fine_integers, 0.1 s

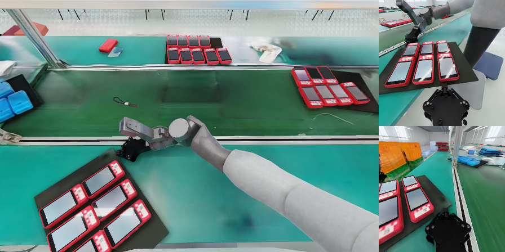R 353 271 10, -11 91 -39, 99 12 0, 0. L 25 352 10, 51 -73 -46, -82 -57 0, 0. Camera 103 21 560, 56 -1 -83, -1 -100 1
35296,27106,974,-13964,-15685,-9198,0,2526,35204,1040,20725,-10842,12625,0

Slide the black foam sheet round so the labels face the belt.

34758,27717,976,-13889,-15662,-9119,0,2315,34505,1028,20552,-10901,12632,0
